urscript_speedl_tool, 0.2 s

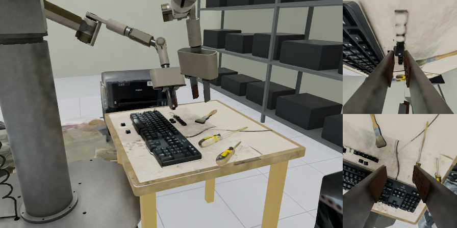R 106 268 897, 15 98 15, 69 1 -73, 46. L 7 365 1093, 19 85 -49, 93 0 36, 15. Camera 421, 0 35 94, 100 0 0

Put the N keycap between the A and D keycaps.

speedl(in_tool([0.000, 0.000, 0.000, 0.00, 0.00, 0.00]), a=5) # right
rq_move(118) # right
speedl(in_tool([-0.007, 0.002, -0.005, 0.00, 0.00, 0.00]), a=5) # left
rq_move(220) # left
